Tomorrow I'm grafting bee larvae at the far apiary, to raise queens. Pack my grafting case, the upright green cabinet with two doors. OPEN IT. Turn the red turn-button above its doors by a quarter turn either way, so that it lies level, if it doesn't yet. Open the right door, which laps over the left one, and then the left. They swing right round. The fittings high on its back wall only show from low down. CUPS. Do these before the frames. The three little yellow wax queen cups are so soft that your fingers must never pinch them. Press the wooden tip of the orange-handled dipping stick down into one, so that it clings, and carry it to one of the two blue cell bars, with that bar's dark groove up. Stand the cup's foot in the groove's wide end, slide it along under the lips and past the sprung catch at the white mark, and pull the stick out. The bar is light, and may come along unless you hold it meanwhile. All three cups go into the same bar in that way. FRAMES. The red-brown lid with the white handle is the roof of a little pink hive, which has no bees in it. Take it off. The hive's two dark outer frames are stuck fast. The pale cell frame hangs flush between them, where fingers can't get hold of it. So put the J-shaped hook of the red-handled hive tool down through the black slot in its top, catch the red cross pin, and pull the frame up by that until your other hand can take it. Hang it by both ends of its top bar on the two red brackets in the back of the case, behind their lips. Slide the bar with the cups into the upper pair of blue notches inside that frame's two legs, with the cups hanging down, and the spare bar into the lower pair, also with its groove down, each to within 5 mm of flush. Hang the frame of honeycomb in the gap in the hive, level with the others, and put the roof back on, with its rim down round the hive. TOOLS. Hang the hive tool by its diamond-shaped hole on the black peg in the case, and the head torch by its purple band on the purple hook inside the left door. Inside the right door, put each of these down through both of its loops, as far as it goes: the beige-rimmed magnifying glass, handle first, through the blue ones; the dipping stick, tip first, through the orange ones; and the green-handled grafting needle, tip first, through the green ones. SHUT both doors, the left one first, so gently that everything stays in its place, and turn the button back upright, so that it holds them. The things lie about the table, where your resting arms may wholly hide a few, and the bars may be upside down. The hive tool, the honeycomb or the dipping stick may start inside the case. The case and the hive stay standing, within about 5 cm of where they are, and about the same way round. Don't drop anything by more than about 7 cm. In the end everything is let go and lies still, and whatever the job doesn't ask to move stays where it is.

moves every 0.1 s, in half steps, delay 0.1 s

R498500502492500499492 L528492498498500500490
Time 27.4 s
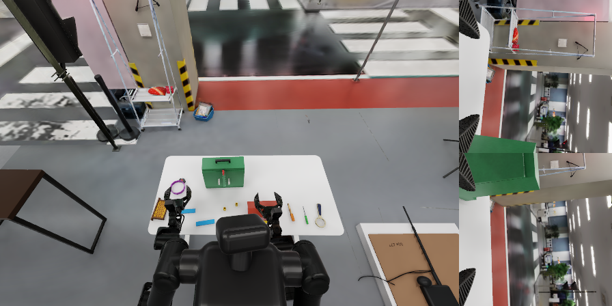C551 R548770398493505600599508507095e563753248 L418770410494505600600493506095e422753260

R494498503481500497492 L558484495494502501490
R492488503481500497494e540502510 L578478491494504501491
R494486503489500498500e553502514 L552484494498502500495
R490490504489498496492 L552484494496502501488e488494500
R488496504482500499492 L562484492494500501489e484496503
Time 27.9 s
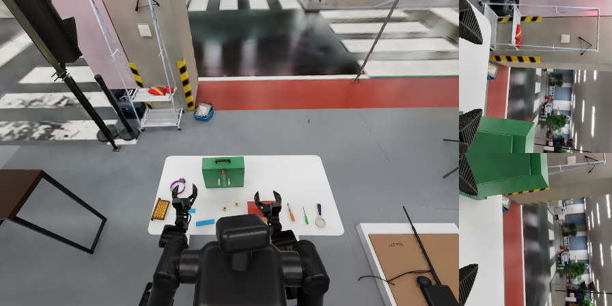C551 R548771398494519598600506505087e568754250 L430767409494509599600494506083e423753259

R491488506482500499494e532510537 L578474491496504501491
R493484507490500500500e546506533 L554484495
R493488507489498496492 L550480496498502500489
R490494504483498497492 L562482494494500503490
R491486508481500497493e511514557 L578472493494502501491
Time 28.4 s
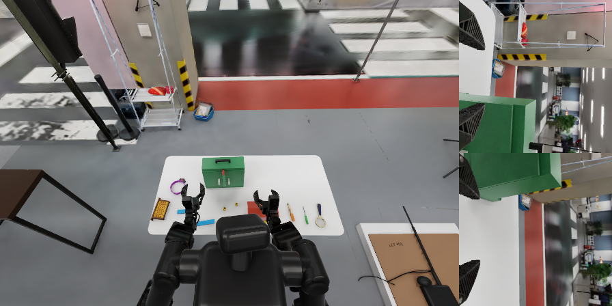C551 R546771399494534594600505505078e573756257 L444764407494514599600496506069e423753260

R497486507489502498500e524508547 L552478498e497504517
R497484509491500497492 L550476498500502500488e495504521
R492496503481498497493 L562480494496504503489
R496486511481500497494 L578474493496504501492
R500484510492502499500e498506553 L550476498
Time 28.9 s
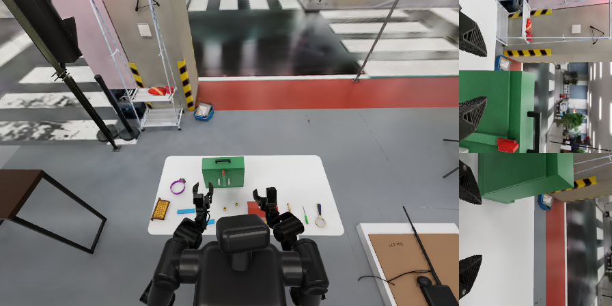C551 R544771399495549587600503504067e572759270 L459760406495519598600498505055e425755265

R497488509490502500491e499504555 L552478498498502498489
R501500506481500495492 L560480494494502501489e514512538
R496488511483500497494 L572472494496502501491e515512544
R499488508490502500500 L552476498
R499492508490502500492 L546480497498504498488
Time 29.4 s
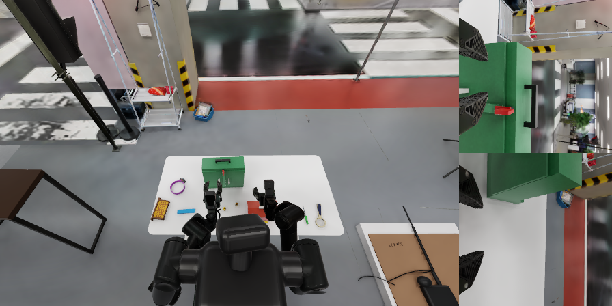C551 R543769400496561579600501504058e565760285 L473756404496523597600499504043e429758272

R499498504488502498492e491496542 L538484498498502500489
R499496508496504501494 L538482498500500498492e507506531
R501500504 L522490498e498502523
L508496501
hold
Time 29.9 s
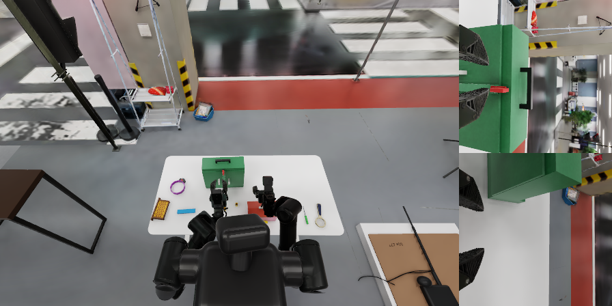C551 R542769401498564577600502501051e562760292 L480753404497524597600498504033e432759277

hold
L508498501498502502500
L516496499
L518490499
L518492499498500500500e498500523
L516494499e494500527
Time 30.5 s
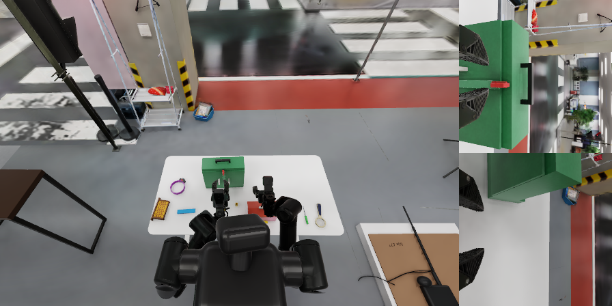C551 R542769401498564577600502501051e562760292 L483753403497526597600500503033e433760279

L516490501
L516496499
L510498500
Le490498514
Le488498512
